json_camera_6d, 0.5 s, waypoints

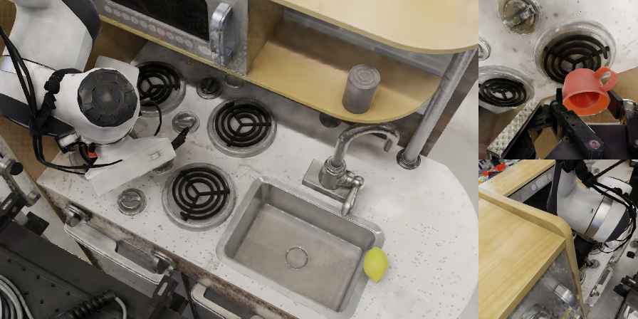R -250 -47 970, -29 8 95, -83 47 -29, 58. Camera 906, 0 -49 -87
{"arm": {"position": [-0.250, -0.047, 0.970], "rotation": [0.471, 0.879, 0.065, -0.834, 0.469, -0.291], "gripper": 0.058}}

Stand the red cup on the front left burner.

{"arm": {"position": [-0.249, -0.039, 0.999], "rotation": [0.490, 0.870, 0.064, -0.829, 0.487, -0.275], "gripper": 0.017}}
